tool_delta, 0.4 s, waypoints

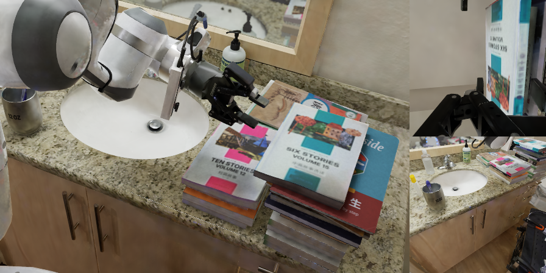R 154 574 686, 84 19 -51, -16 98 11, 59. Camera 813, 6 68 73, 100 -8 0

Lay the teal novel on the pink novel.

R507537522522489497501
